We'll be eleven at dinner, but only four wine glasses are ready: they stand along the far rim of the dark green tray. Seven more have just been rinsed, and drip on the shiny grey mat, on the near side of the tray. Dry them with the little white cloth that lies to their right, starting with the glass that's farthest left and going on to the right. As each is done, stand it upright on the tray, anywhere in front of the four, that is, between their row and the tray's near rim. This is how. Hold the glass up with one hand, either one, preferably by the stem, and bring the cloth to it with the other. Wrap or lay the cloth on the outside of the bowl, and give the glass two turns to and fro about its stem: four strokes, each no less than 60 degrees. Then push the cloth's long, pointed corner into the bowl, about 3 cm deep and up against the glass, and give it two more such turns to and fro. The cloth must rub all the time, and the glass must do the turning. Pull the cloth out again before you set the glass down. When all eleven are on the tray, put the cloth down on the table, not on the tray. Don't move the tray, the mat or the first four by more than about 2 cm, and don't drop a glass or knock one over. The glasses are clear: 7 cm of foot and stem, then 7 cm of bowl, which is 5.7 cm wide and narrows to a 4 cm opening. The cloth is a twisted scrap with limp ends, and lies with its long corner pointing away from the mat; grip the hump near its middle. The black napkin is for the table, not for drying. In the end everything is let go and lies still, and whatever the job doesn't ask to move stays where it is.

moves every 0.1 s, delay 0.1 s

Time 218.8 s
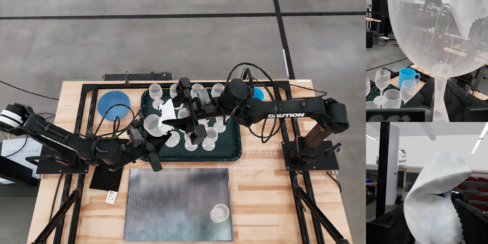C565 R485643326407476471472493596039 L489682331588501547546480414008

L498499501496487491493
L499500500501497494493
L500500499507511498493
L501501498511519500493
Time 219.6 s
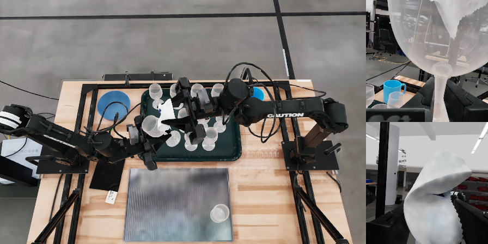C565 R484643326407476471472493596039 L490681331595489530529487405008

L500500497510519500493
L500500497510519500493
L499500497511519500493
L499501496511519500493
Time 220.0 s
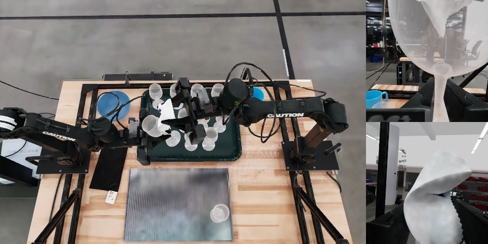C565 R484643326407476471472493596039 L490681330599487499499502400008

L500501497511518500493
L500500496511518500493
L499500497511518500493
L499501497510519500493
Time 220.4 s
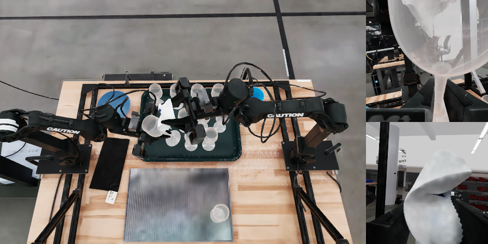C565 R484643326407476471472493596039 L490681329596489473474516405008

L499501497510519500493
L499501498511519500493
L499501498511519500493
L499500499502504500493
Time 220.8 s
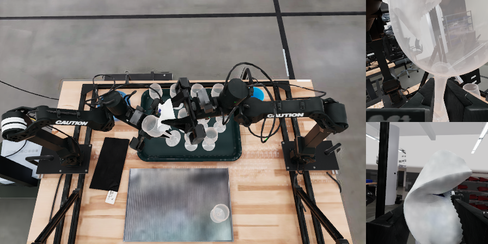C565 R484643326407476471472493596039 L490681327585494447451528418008

L500499501493489500493
L501500503489481500493
L501500503489481500493
L500500503489481500493
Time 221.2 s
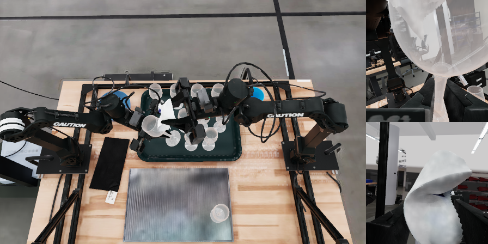C565 R484643326407476471472493596039 L490681328589492455458524412008

L500500503489482500493
L500499503489481500493
L500500503489481500493
L500500504489481500493
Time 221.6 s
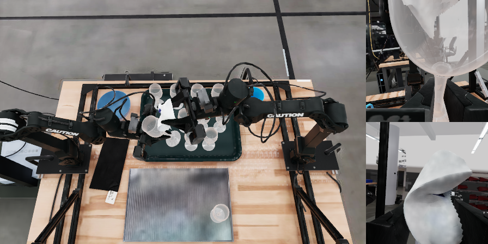C565 R484643326407476471472493596039 L490681329598487485486510401008

L500501504489482501493
L499501503489482501493
L499501503489481500493
L499500503489481500493
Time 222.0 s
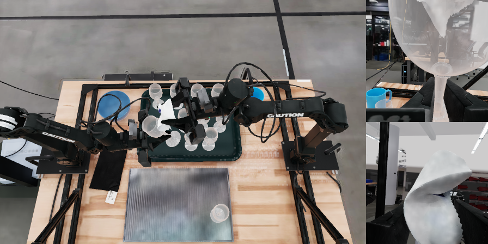C565 R484643326407476471472493596039 L490681330599487508508497400008

L499500503489481500493
L499501503489482500493
L499501503489481500493
L499501503489481501493
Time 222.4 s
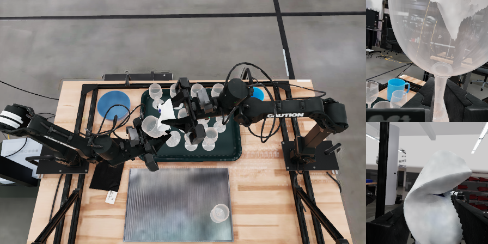C565 R484643326407476471472493596039 L489681331592490539537482409008

L498501503489481501493
L498501502494489500493
L499501501498496500493
hold
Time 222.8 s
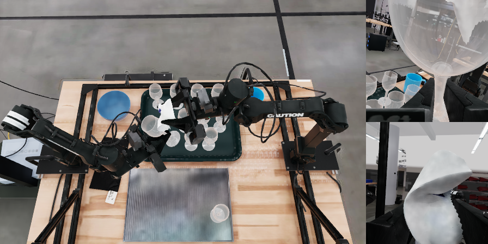C565 R484643326407476471472493596039 L489682332582496557554472421008

hold
hold
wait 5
L501499500505508500493
L501500499509515500493
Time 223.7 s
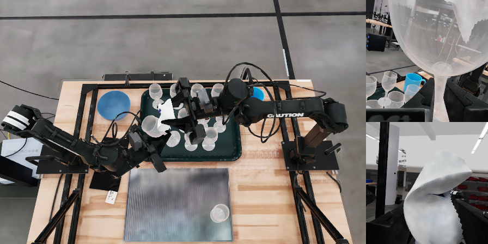C565 R484643326407476471472493596039 L489682332582496557554473420008

L501500498511518500493
L501499497510518499493
L500499497511519499493
L500500497511519500493
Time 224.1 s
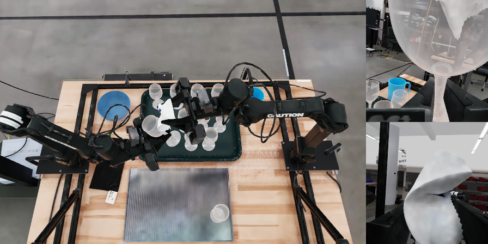C565 R484643326407476471472493596039 L490682331594490533532484406008

L500499497511518500493
L500500496511519500493
L500500497511519500493
L500500496511519500493
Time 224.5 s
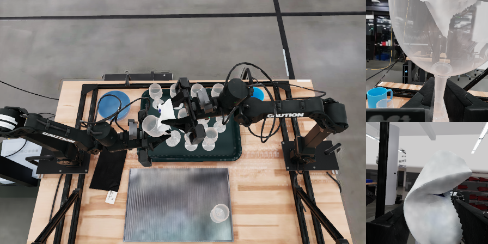C565 R484643326407476471472493596039 L490681330599487506506498400008

L500500496511518500493
L500500497511518500493
L499500498511519500493
L499500497511519500493
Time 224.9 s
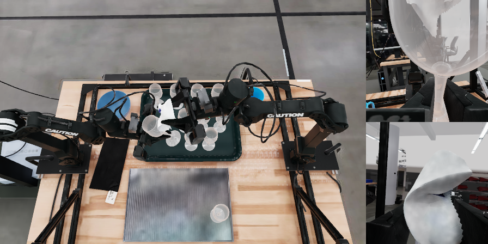C565 R484643326407476471472493596039 L490681329598488483484510402008

L499501496511519500493
L500500497511518500493
L499500497511519500493
L499501497511519500493
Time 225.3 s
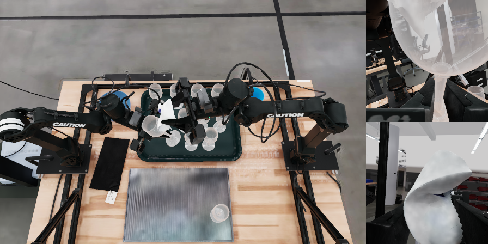C565 R484643326407476471472493596039 L490681328588493453456525414008

L499500499502504499493
L500499502494489499493
L501500502489481500493
L501500503489481500493
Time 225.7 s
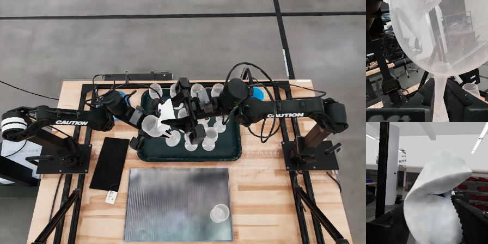C565 R484643326407476471472493596039 L490681328588493453456525414008

L501500503489482500493
L501499503489482500493
L500499503489481500493
L500499504489481500493
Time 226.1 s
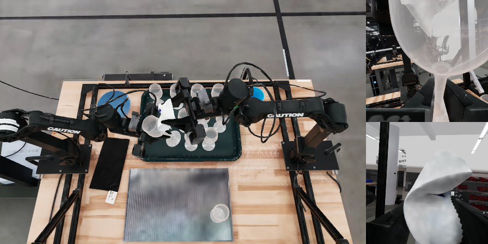C565 R484643326407476471472493596039 L490681329596488474476515404008

L500500504489481500493
L500501503489481500493
L499501503489481500493
L499500504490481500493
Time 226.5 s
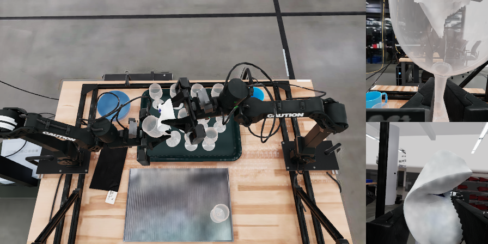C565 R484643326407476471472493596039 L490681330599487506506499400008

L500500503489482500493
L499500503489482501493
L499501503489481501493
L499501503490481500493
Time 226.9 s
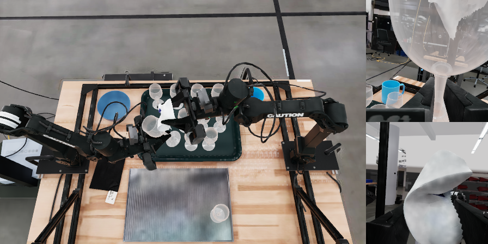C565 R484643326407476471472493596039 L490681331595489529527487405008

L499501502490481500493
L499500502489482500493
L499500502493489500493
L499500501498496500493
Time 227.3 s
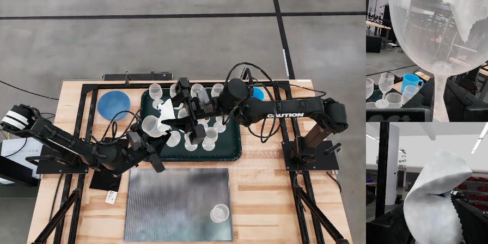C565 R484643326407476471472493596039 L489682332583495556553473419008

hold
hold
hold
hold
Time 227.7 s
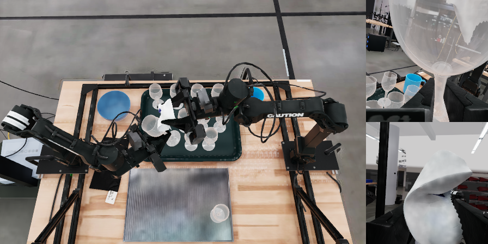C565 R484643326407476471472493596039 L489682332582496557554473420008

R499494500 L500501500500500498493
R496489499 L500500500500500496493
R495486499 L500499500500500495493
R495485499 L500500500500500495493
R495486500 L500499499500500495493
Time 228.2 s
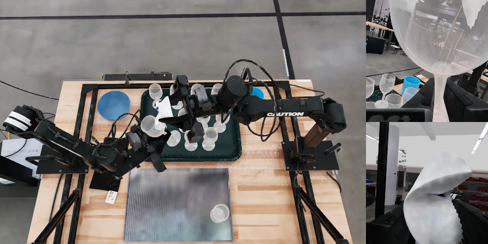C565 R483640326407476471472493596039 L489682332582492557553470420008

R495486500 L500500500500500495493
R495487499 L500499500500500495493
R494488500 L500500499500500495493
R492489500 L499500500500500494493
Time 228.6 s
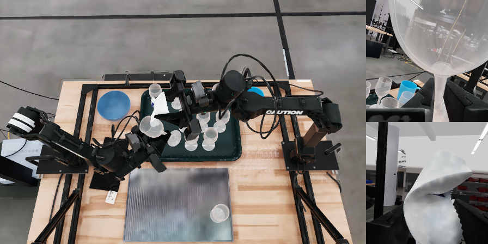C565 R480634326407476471472493596039 L489682332581486557551467421008

R491489500 L499500500500500494493
R491487500 L499500500500500494493
R490488500 L499500499500500494493
R491488500 L500500499500500494493
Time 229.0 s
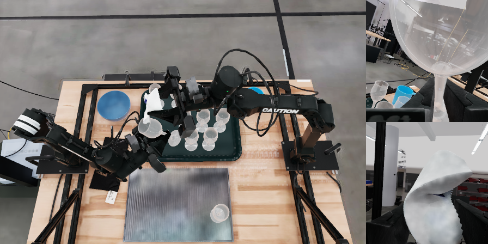C565 R477629326407476471472493596039 L488681332579480557548463421008

R494492501 L500499499500501496493
R496502500
R495510500
R494514500
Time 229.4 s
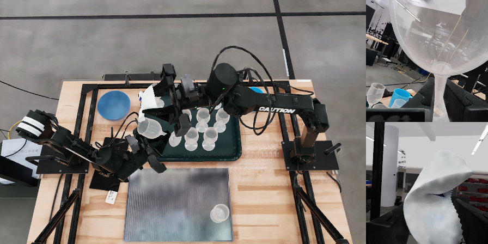C565 R475627326407476471472493596039 L489681331579476557546461420008

R495514500
R496514500
R497514500
R498513500
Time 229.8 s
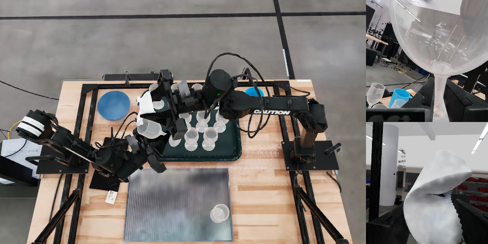C565 R472634326407476471472493596039 L488681331579476557546461420008

R499511500
R499510500
R499509501
R499508500
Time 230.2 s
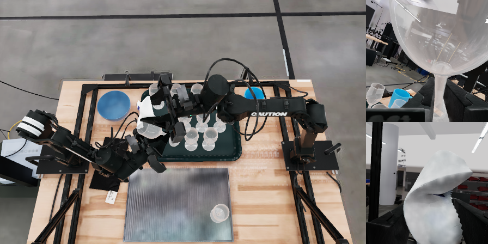C565 R472639325407476471472493596039 L488681331579476557546461420008

R500507500
R500507500
R499508500
R500504500
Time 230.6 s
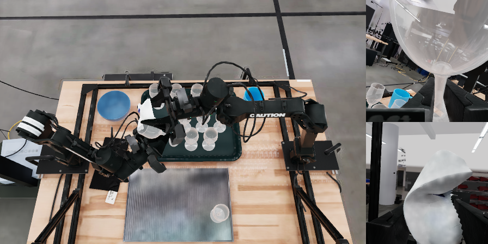C565 R471642326407476471472493596039 L488681331579476557546461420008

R499504500
R497505500
R497503500500500501500
R498503500
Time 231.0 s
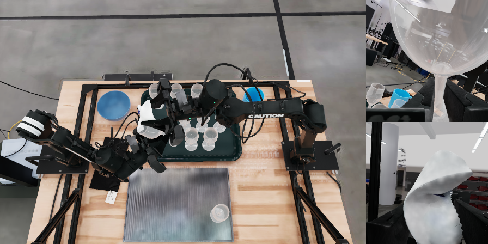C565 R471643326407476471472493596039 L488681331579476557546461420008

R498503499
R498503500
R498503500
R498502500 L500500500506506500493
